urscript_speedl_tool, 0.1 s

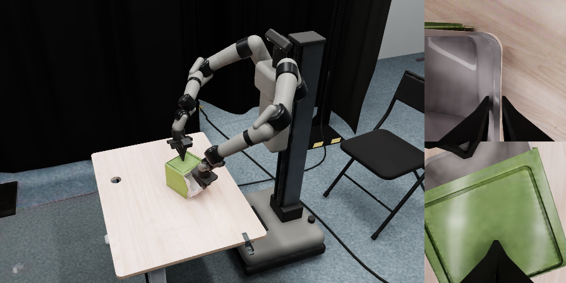R -131 1106 1483, 14 94 -32, -91 -1 -42, 0. L -37 1185 1390, -5 97 23, 71 20 -68, 13. Camera 1246, 0 56 83, 100 0 0

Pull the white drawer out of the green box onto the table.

speedl(in_tool([0.000, 0.000, 0.000, 0.00, 0.00, 0.00]), a=5) # right
rq_move(255) # right
speedl(in_tool([-0.002, 0.106, -0.019, 0.00, 0.00, 0.00]), a=5) # left
rq_move(255) # left
